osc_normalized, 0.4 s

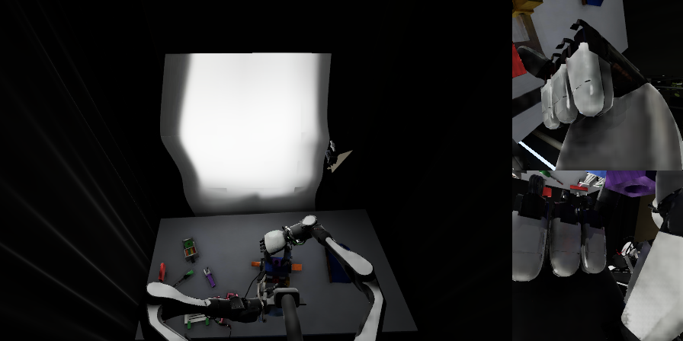R 420 -37 130, -63 7 -77, -11 -99 0, 34, tips 30 105 75, 33 45 81, 25 75 10, 40 75 -2, 55 74 -17. L 308 -25 98, 26 -3 -96, -12 -99 0, 13, tips 35 -93 67, 34 -52 69, 16 -73 11, 31 -72 -4, 44 -72 -18. Camera -56 55 1193, 70 -2 -71, -4 -100 -2

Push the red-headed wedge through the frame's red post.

[0.000, 0.000, 0.000, 0.000, 0.000, 0.000, 1.00, 0.000, 0.000, 0.000, 0.000, 0.000, 0.000, 0.000, 0.000, 0.000, 0.000, 0.000, 0.000, 0.000, 0.000, 0.000, 0.007, -0.003, -0.028, 0.000, 0.000, 0.000, 1.00, 0.000, 0.000, 0.000, 0.000, 0.000, 0.000, 0.000, 0.000, 0.000, 0.000, 0.000, 0.000, 0.000, 0.000, 0.000]
